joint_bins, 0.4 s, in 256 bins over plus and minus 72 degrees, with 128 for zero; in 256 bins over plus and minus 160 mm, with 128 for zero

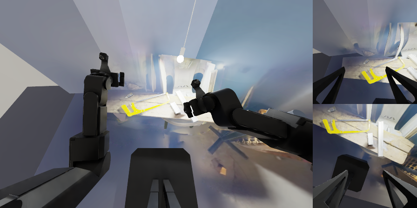R joints -32 40 67 -129 -29 -55 89, 428 -149 389, 32 11 -94, 33 -94 1, 86. L joints 12 -11 1 109 3 -2 -65, 599 265 438, 83 9 -55, 0 -99 -16, 99. Torso joints 40. Base. Camera 217 24 794, 50 2 -87, 0 -100 -2

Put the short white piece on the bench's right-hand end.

128 128 128 128 128 128 128 221 128 128 128 128 128 128 128 252 128 143 123 129
